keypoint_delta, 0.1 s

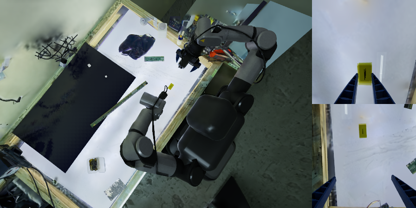R 178 983 371, -17 95 -24, -81 0 59, 101. L -13 1088 108, 0 100 1, 81 0 -59, 23. Camera 1114, 0 99 13, 100 0 0

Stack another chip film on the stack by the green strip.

R500500500504500497496500503 L500504499509500489489501504
